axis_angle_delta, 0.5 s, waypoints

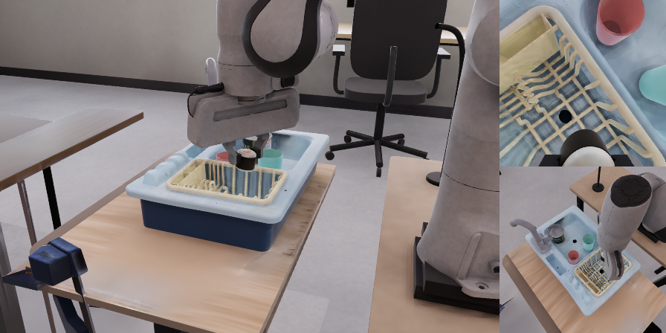R 361 -20 101, 0 0 -100, -61 -80 0, 30. Camera 132 657 384, 29 -87 -39, -95 -31 0

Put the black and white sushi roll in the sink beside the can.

position: -0.2 -8.2 2.8; rotation: 0.05 -0.17 -0.98 1.9; gripper: 2.8
